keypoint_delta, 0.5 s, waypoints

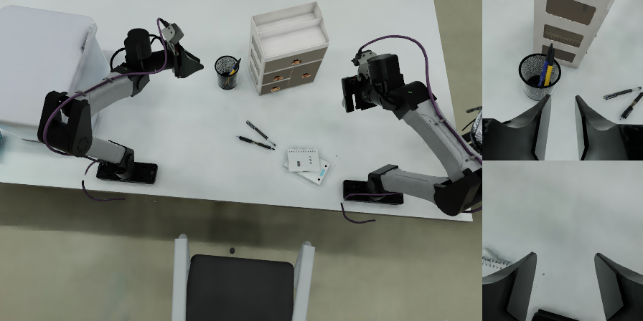R 370 835 517, -13 77 63, 96 -8 28, 67. L -125 822 640, 89 19 41, 44 -19 -88, 27. Camera 1036, 2 94 35, 100 -2 0

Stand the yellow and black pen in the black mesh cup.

R500500500504500501496500499 L499499499502498496498499504
